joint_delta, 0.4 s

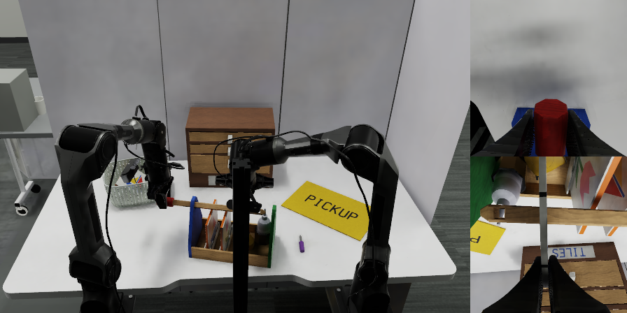R joints 67 98 -70 -36 63 -92, 240 -32 187, 52 -6 -85, 12 99 0, 4. L joints -21 92 -62 -5 62 -93, 272 190 139, -1 -7 -100, 98 -21 0, 25. Camera -657 28 870, 84 -3 -54, -4 -100 0

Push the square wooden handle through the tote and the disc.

R500500500500500500496 L480510486492504487475
